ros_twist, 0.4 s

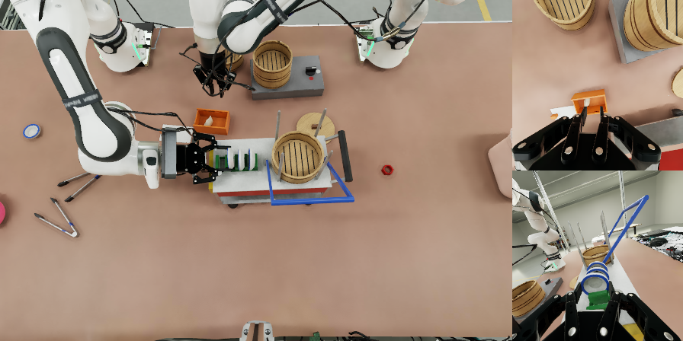R 528 -64 220, -9 96 -26, 98 3 -22, 60. L 253 -121 143, 19 -5 -98, 28 96 0, 32. Camera 829 27 933, -35 -2 -94, 0 100 -2

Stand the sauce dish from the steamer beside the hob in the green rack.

right_twist: {linear: {x: 0.001, y: 0.000, z: 0.001}, angular: {x: 0.00, y: 0.00, z: 0.00}}
right_gripper: {position: 0.020}
left_twist: {linear: {x: -0.068, y: 0.106, z: 0.051}, angular: {x: -0.01, y: -0.04, z: 0.17}}
left_gripper: {position: 0.032}
